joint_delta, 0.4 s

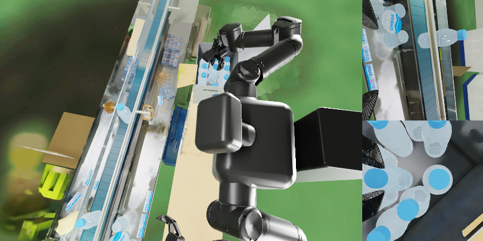R joints 81 -43 -51 -111 5 19 57, 43 -612 180, -1 0 -100, 74 -67 -1, 39. L joints 56 8 49 -160 27 48 -32, 272 340 337, 79 -20 -58, -25 -97 -1, 95. Camera 161 167 1242, 5 -33 -94, -99 -14 0

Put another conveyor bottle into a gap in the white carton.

R531530429454492504552501
